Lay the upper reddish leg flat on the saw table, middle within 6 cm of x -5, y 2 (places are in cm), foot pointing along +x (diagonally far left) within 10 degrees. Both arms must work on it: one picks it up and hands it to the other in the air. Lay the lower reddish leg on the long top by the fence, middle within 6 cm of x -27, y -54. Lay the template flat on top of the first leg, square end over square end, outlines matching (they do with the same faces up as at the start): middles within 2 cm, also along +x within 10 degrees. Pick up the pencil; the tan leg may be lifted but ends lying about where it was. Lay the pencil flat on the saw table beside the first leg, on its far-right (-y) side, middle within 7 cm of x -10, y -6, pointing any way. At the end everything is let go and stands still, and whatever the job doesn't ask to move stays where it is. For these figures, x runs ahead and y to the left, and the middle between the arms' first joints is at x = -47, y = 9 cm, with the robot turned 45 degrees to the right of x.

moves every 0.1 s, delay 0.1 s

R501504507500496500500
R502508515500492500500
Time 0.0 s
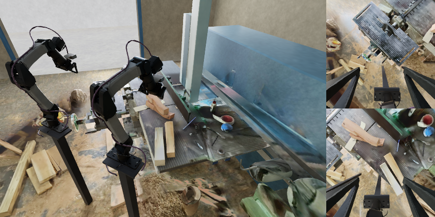C536 R492638465521590537587500451090 L344636544523588543588499453090

R504517529500484500500
R505524541501476500500
R504530553502469500500
R504531559503465500500
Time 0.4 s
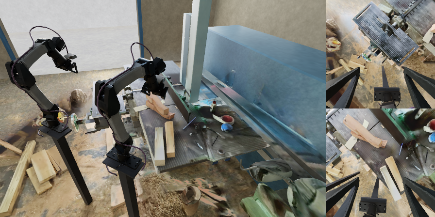C536 R494644472516591538593500462090 L344636544523588543588499453090

R503528560504464499500
R503524558505464499500
R503516556507466498500
R502513553508467498500
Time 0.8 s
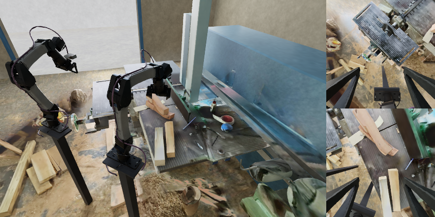C536 R497656489501592539600501493090 L344636544523588542588499453090

R500514549507469499500
R498515546505470500500
R497515542504472501500
R495515538504474501500
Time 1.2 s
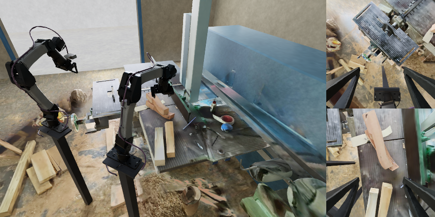C536 R501663504492590542598499521090 L344636544523588542588499453090

R493513529502477502500
R491512523501479503500
R490508517501483504500
R489507511500486504500
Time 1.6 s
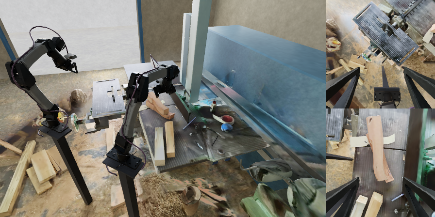C536 R503668515485590542592496540090 L344636544523588542588499453090

R488505507499489505500
R488504506499491505500
R488504503499493505500
R487503500499495505500
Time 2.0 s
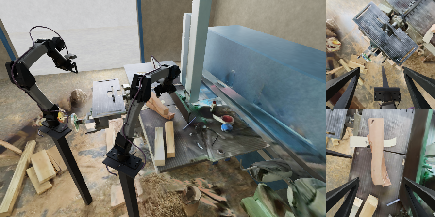C536 R503669518482589541588496547090 L344636544523588542588499453090

R488502499499496505500
R488502499499496505500
R488502499499497505500
R489502499499497505500
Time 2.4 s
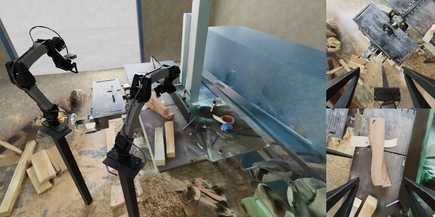C536 R503669518481589541587496549090 L344636544523588542588499453090

R490502500499498504500
R493501500499498503500
R497500500
hold
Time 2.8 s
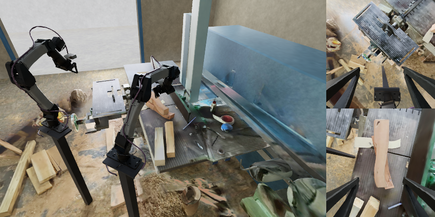C536 R500670518477589540586499551090 L344636544523588542588499453090

hold
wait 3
R501505500
R501511500
R500524499501500500500
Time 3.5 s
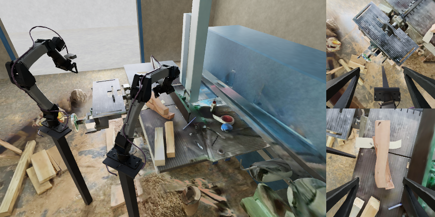C536 R500670518476589540586500551090 L344636544523588542588499453090

R499535498502500501500
R498540500504499500500
R500536504507499499500
R500527512509499497500
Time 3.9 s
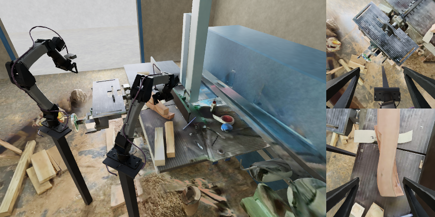C536 R497685515471589535585507552090 L344636544523588542588499453090

R500521518509499496500
R500514520508500496500
R497514518506500497500
R495516512503501499500
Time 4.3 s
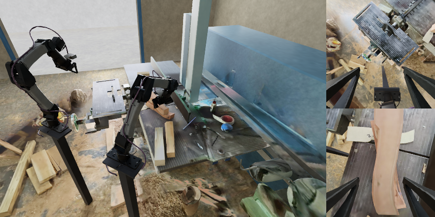C536 R497692519474588540585501553090 L344636544523588542588499453090

R495518507
R497513504
R498509502
R499506501
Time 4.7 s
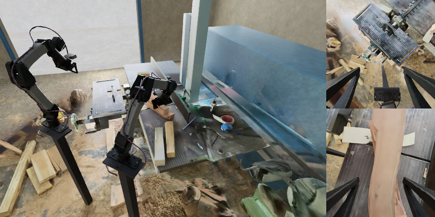C536 R496695522474587542584499554090 L344636544523588542588499453090

R498505500
R498506499
R498506499
R498505499
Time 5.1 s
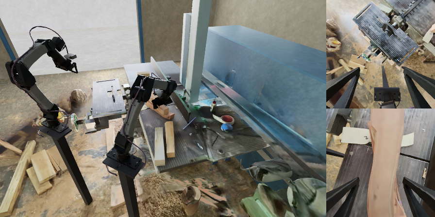C536 R497695522475587543585499553090 L344636544523588542588499453090

R498504499
R499502499
hold
hold
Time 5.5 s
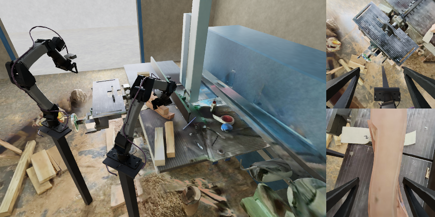C536 R496697522474587542585500552090 L344636544523588542588499453090

hold
hold
R500499500500499500460
R500499500500499500460
R500500500500500500460
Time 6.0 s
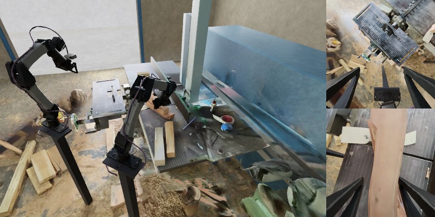C536 R496697522474587542585500552061 L344636544523588542588499453090

R500500500500500500460
R500500500500499500460
R500500499500499500460
R500500500500500500460
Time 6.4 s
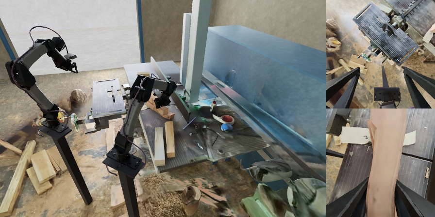C536 R496697522474587542585500552044 L344636544523588542588499453090

R500493500502500501490 L505503500500505500500
R500488500504500502490 L510505501500510500500
R502474498503500502490 L520510502500520500500
R502460496502499501490 L528514503500528499500
R496449496501498500490 L537519504500537499500
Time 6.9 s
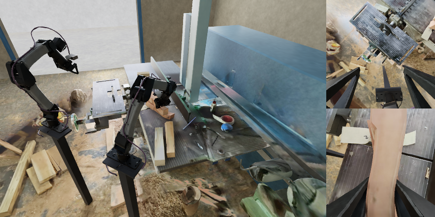C536 R496696521473587541585501552044 L346637544526588540584500445090

R492440498502497498490 L543521505500543498500
R475446503505494497490 L547521504501547498500
R457452505506491496490 L548521503502548497500
R433457509508487496490 L547520502502549497500
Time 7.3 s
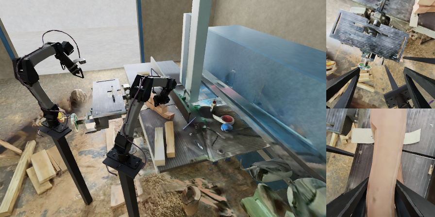C536 R492690518471589535584507554044 L358645545539589524556498417090

R419462510508485497490 L547518502502549496500
R416467511508486498490 L546515502503549495500
R421468513509487497490 L545513500503549495500
R426469515510489497490 L542512497501547495500
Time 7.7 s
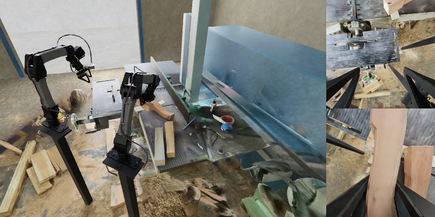C536 R464688518465590526572508569044 L372654547546589504513498401090

R427468516511489498490 L539512495500545496500
R431467516511491499490 L533511493498540496500
R435467515511492499490 L526509490497536497500
R448467515511494500490 L519506489497529497500
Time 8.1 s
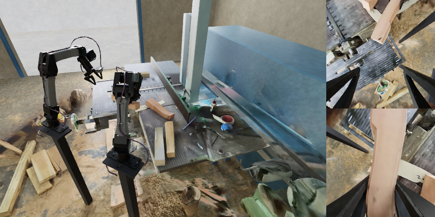C536 R438688519463591518560508580044 L384660550545588487470501404090

R458466518512496500490 L514504488496523498500
R473466521512498501490 L509502487495517498500
R481468520512499501490 L507500488495513498500
R491473518510501501490 L504499488494508499500
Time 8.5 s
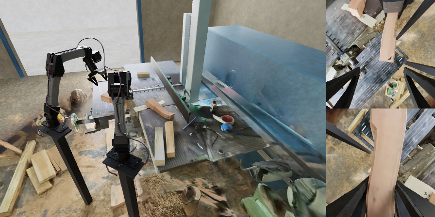C536 R424685519462591517553507584044 L389662550542588479450503413090

R496477515509502501490 L502498489494505499500
R498478515509501501490 L501498489494503499500
R497478515509501502490 L501498490494502499500
R497477515509501502490 L501498490494502499500
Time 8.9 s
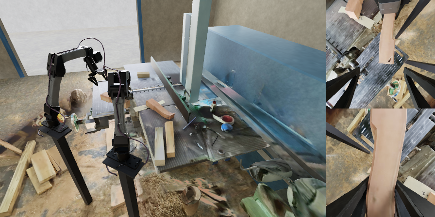C536 R424685520463591517554506584044 L389662549541588477446503416090

R497477515509501502490 L501498491494501499500
R497479514509500502490 L501499492494501499500
R497483511507500502490 L501500494496501500500
R498486507506500501490 L500500496
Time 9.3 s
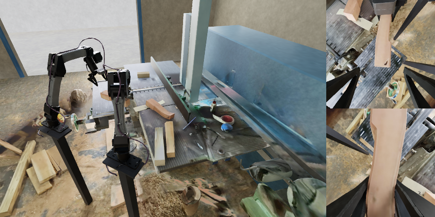C536 R423682522463590521554503584044 L390662548542587473445500416090

R498488504504500501490
R498489502503500501490
R498491501
R499493501
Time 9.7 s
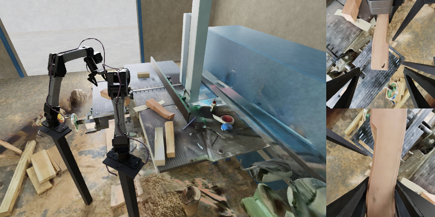C536 R423681524463590523555501584044 L390662547541586471445498417090

R499496500
hold
hold
hold
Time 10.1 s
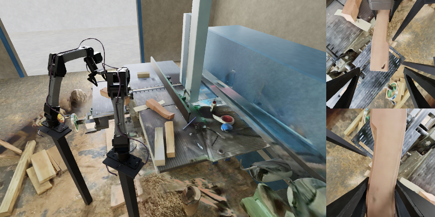C536 R423679524463589525555500584044 L390662547541586471445498417090

L504506499
L507512498
L514524494500502500500
L518534491500502500500
L519536491
L518534494
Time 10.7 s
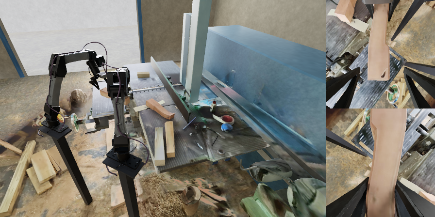C536 R423679524462589525555500584044 L393669543539586468441497419090

L515526499503498498500
L513519501503497498500
L510513502503497498500
L508511501502497498500
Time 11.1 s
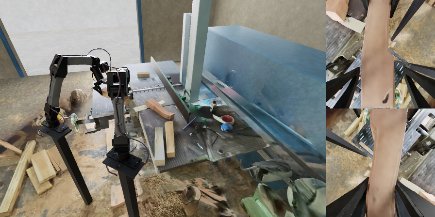C536 R423679524462589525555500584044 L398678540539586468440497420090

L504507501502498499500
L503504500
hold
hold
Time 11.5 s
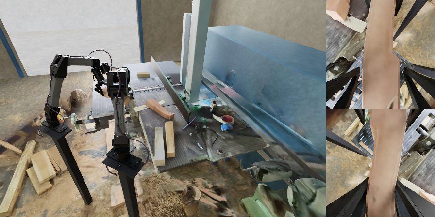C536 R423679524462589525555500584044 L399680541540586469441499419090

hold
L498501500
hold
hold
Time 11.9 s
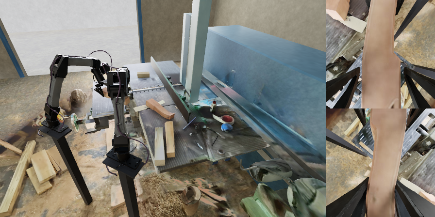C536 R423679524462589525555500584044 L399681541540586469441498419090

L500497500
L500497500
L499496500
L499496501
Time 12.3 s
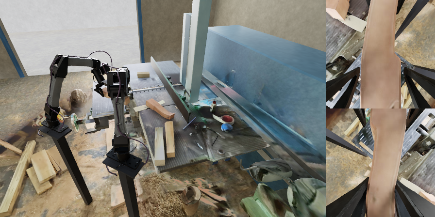C536 R423679524462589525555500584044 L399681541540586469442498419090

L499498501
hold
hold
hold
L500500500500500500460
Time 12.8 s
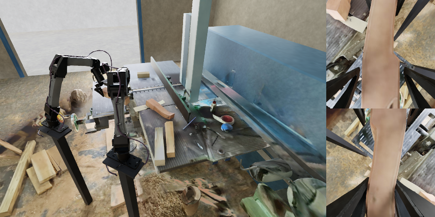C536 R423679524462589525555500584044 L399680541541586470442499418090

L500500500500500500460
L500500500500500500460
L500500500500500500460
L500500500500500500460
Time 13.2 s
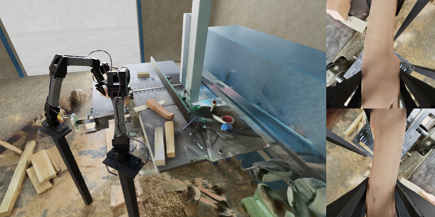C536 R423679524462589525555500584044 L399680541541586470442499418057

L500500500500500500460
R500501500500500500539
R500501500500500500539
R501501499500500500533
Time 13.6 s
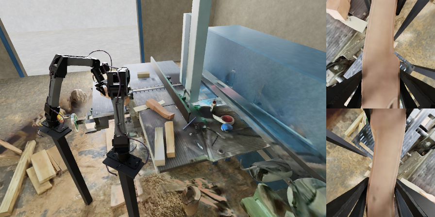C536 R422678524461588526554499584065 L399681541540587471442499418057

R504507496497500498500 L503498498
R505511495496501497500 L504497498498500497490
R505512494495501497500 L504497498498500497490
R505512495495501497500 L504497498498500497490
R509503493496501497500 L504497498498500497490
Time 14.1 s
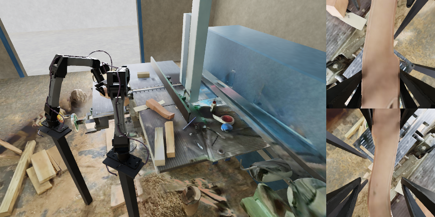C536 R422676525459587528554498584082 L398681541538588471442499418057

R512494492497501497500 L504497498
R518476490498500498500 L503498498
R523458488 L502498499
R534454491502501499500 L500499499500496499490
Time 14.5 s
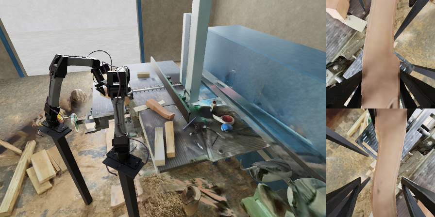C536 R424676522461589523554502584082 L399681541540587470442499419057

R540460490503502500500 L499500499500492500490
R552482490502503500500 L496501499501483500490
R561501493501504501500 L495497500502477500490
R571513496501505502500 L494493502504467499490
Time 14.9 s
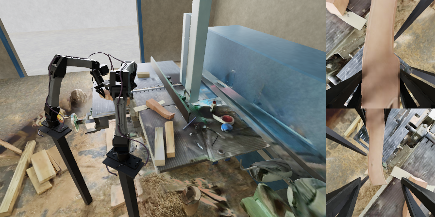C536 R438666520463589527559500581082 L398683538541586470449495414057

R575519497501505502500 L495492506505460499490
R574522499502505503500 L494495510506455500490
R573528501501504503500 L495497514507452501490
R572532503501504503500 L496499518508451501490
